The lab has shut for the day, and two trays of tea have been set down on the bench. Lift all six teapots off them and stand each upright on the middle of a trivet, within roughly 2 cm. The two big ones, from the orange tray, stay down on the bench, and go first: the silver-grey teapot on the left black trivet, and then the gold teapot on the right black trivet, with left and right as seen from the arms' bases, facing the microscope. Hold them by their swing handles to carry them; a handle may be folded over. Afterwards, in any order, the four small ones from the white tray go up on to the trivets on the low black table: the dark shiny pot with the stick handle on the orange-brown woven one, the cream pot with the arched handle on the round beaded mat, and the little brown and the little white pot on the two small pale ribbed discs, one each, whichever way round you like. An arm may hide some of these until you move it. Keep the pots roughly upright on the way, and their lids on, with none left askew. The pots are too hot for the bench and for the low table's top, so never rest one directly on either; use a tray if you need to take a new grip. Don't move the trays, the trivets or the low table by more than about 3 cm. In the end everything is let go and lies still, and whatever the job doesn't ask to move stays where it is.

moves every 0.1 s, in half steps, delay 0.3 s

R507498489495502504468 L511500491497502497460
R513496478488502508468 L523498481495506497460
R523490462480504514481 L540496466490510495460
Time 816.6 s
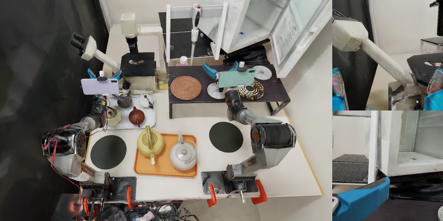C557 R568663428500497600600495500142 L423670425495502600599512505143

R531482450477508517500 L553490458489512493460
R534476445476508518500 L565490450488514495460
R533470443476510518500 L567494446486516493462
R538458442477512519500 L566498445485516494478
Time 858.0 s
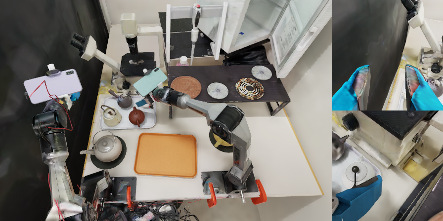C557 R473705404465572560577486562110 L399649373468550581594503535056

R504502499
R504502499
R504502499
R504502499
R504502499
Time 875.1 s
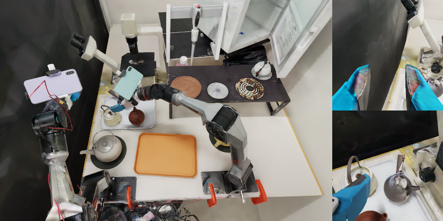C557 R436687381425558531538499593059 L399649373468550581594503535056

R492486506
R495488507
R495490507
R495492504
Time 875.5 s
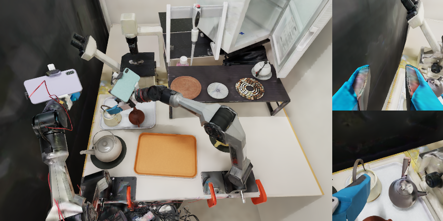C557 R433687379424557530536499593059 L399649373468550581594503535056

R497496503
hold
hold
hold
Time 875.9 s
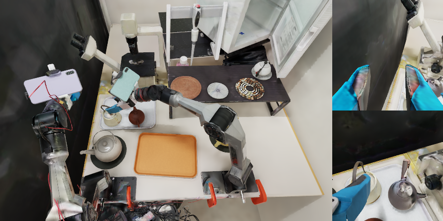C557 R433686380423556531536499593059 L399649373468550581594503535056

hold
hold
R487510506
R473518512500504500500
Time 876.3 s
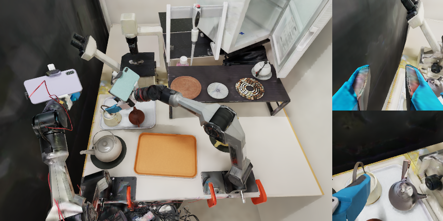C557 R432686380423556530537500593059 L399649373468550581594503535056

R460528515
R457534518500504500500
R458532512
R464526510
R472516508
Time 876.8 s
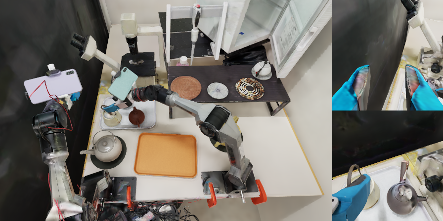C557 R429689383424556532539501592059 L399649373468550581594503535056

R478510505
R487504500503500500460
R493500498503500500460
R496500495503498500460
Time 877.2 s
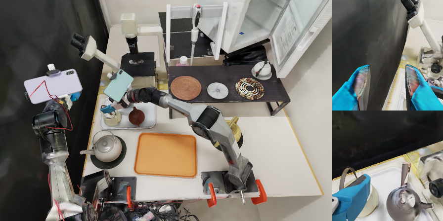C557 R423694385424556532540502592059 L399649373468550581594503535056

R497500497503498497476
R500500500503498497492
R501500502502500499493
R500500500502500499493
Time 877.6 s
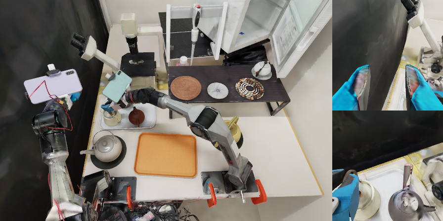C557 R422694384423556532540502592009 L399649373468550581594503535056

hold
R502488499
R502474499
R500442497
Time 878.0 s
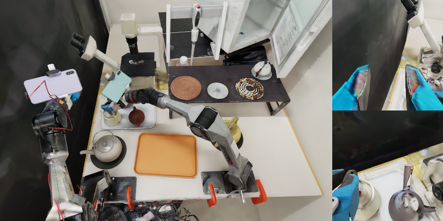C557 R421694384424556532540502592009 L399649373468550581594503535056

R499410496501498502493
R506372495
R513334497502504509493
R508348504506506513493
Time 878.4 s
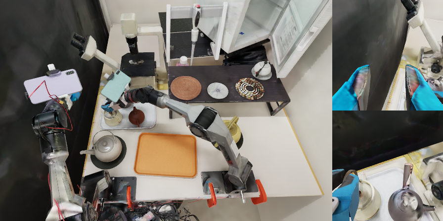C557 R423693383426560531538500592009 L399649373468550581594502535056

R527340504507510515493
R546334498507510515493
R537364495506508513493
R550350494504512515493
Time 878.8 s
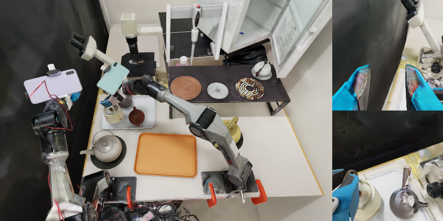C557 R425680383428562531539500592009 L399649373468550581594502535056

R561336495506514516493
R550362497506512516493
R560356497509514516493
R567352496509516516493
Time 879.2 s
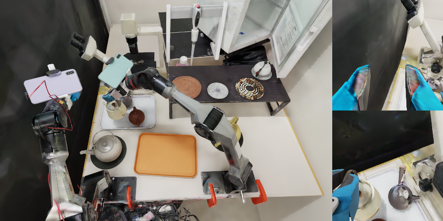C557 R432670381430564533543500590009 L399649373468550581594502535056

R582356491506520516493
R588358489504520515493
R579368491506518516493
R567384493507516515493
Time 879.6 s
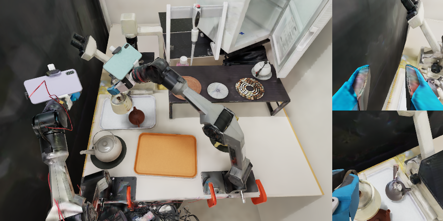C557 R442656380432563538549500587009 L399649373468550581594502535056

R541408496507510515493
R520426499507506515493
R504436502507504515493
R500440503507502515493
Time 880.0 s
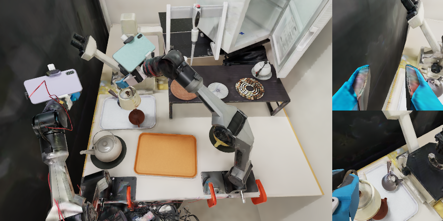C557 R455643378436563544557500582009 L399649373468550581594502535056

R498440501507502515493
R498440501509502514493
R498446501509502514493
R498456501506500510493
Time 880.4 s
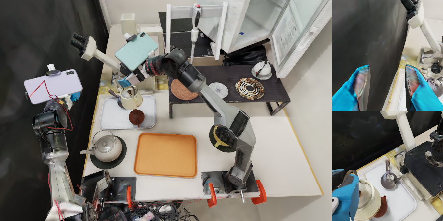C557 R456642378436563545558501582009 L399649373468550581594502535056

R497472503504500507493
R496492501
R496504501
R497506500
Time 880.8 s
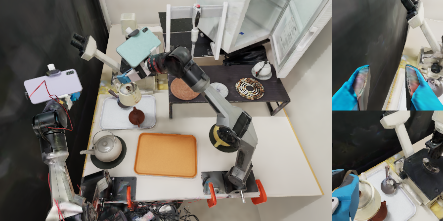C557 R456635379433558547559501581009 L399649373468550581594502535056

R497506500
R497506500
R498504501
R498504501
R498504501
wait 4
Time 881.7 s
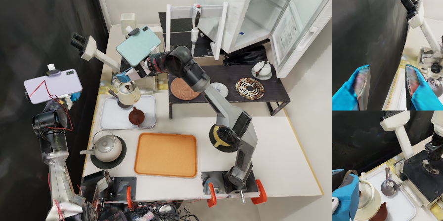C557 R456635379433557547559501581009 L399649373468550581594502535056

hold
hold
hold
hold
hold
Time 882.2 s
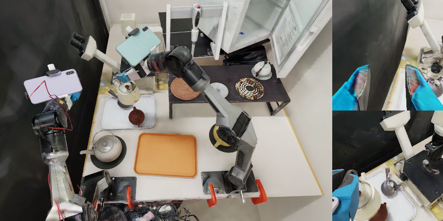C557 R456635379433557547559502581009 L399649373468550581594502535056

R505502503
R520502517502504499493
R544506539500508497493
R571506563500514497493
R601504582502520496493
R628504596502524496493
R650504601502526496493
R670506600502528496493
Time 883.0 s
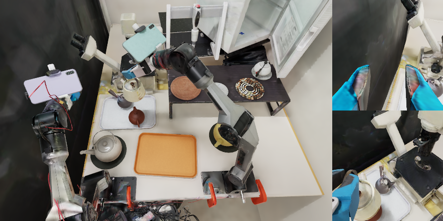C557 R465637388437559551564502577009 L399649373468550581594502535056

R688508592500532497493
R700510582500534497493
R713510569500536497493
R720510553499536498493
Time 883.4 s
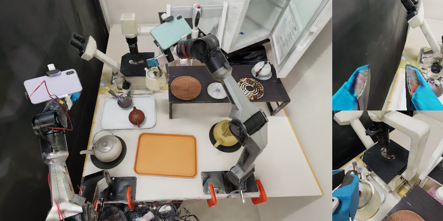C557 R489637403447560560575501566009 L399649373468550581594502535056

R723512534500538500493
R720512516500538500493
R712514497500538500493
R702514482501536502493
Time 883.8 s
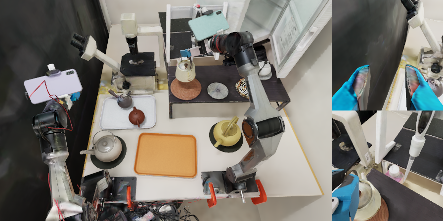C557 R526639416462560570588500548009 L399649373468550581594502535056

R687514468503536503493
R671514458503534503493
R653512452503532503493
R635510449503530503493
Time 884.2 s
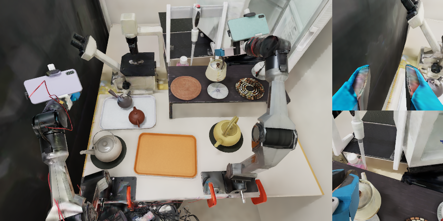C557 R568640415482560578597499523009 L399649373468550581594502535056

R614510449503526503493
R591510452503522503493
R569510458503518503493
R545510467504512505493
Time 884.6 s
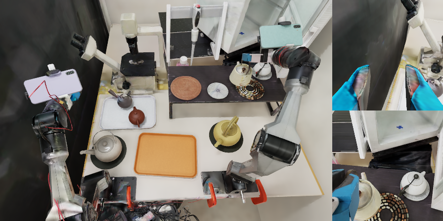C557 R592641408496558581600499505009 L399649373468550581594502535056

R522508479501508504493
R504506492
R493506498
R489506499
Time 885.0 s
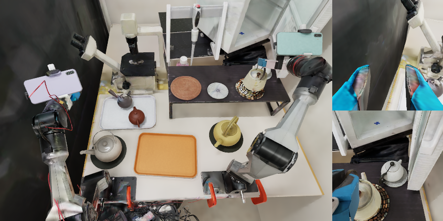C557 R605642401506557582600498494009 L399649373468550581594502535056

R487506500
R487506500
R487506500
R489506499
R492506499
R493504501
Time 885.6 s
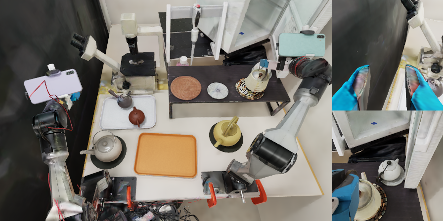C557 R607642401507557582600499492009 L399649373468550581594502535056

R494502500
R496502498
R497502500
hold
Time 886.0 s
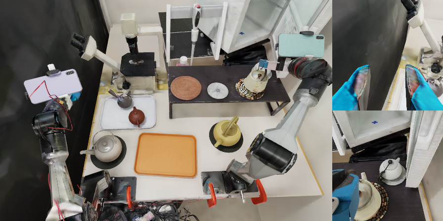C557 R606642401506557582600500492009 L399649373468550581594502535056

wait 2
R500512506
R502524512
R503536516
R506540519
